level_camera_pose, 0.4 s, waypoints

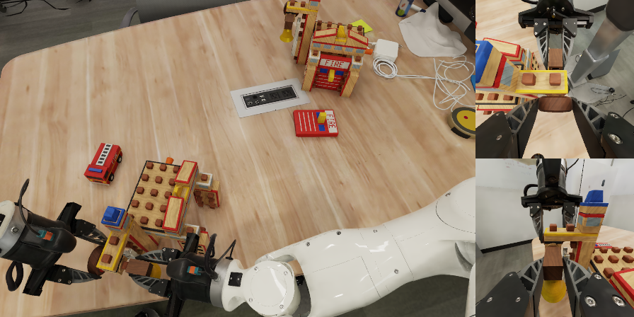R -178 576 105, -95 26 18, 19 0 98, 24. L -258 566 120, 50 86 -9, -18 1 -98, 51. Camera 744, 0 86 51, 100 0 0
R455644276405526518519500598024 L435641280550586491482501402051

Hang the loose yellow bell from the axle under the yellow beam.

R455644277405526518519500598000 L435641280550586491482501402011
